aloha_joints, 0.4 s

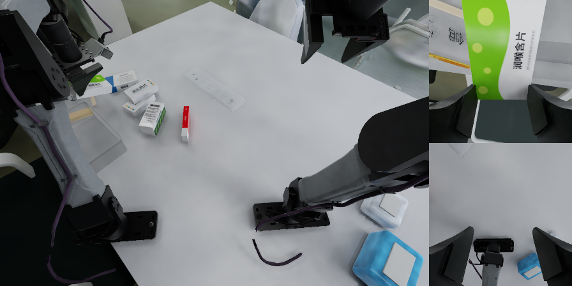R joints -11 85 110 -88 -4 -9, 271 -273 319, 46 -1 -89, -2 -100 0, 87. L joints 16 130 126 -80 -5 61, 413 399 135, 6 11 -99, -70 -70 -12, 66. Camera -83 -2 552, 52 -6 -85, -7 -100 3
[0.287, 2.262, 2.190, -1.404, -0.091, 1.071, 0.75, -0.188, 1.491, 1.925, -1.538, -0.078, -0.153, 1.00]

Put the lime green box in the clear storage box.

[0.326, 2.050, 1.972, -1.316, -0.050, 0.739, 0.68, -0.188, 1.491, 1.925, -1.538, -0.078, -0.153, 1.00]
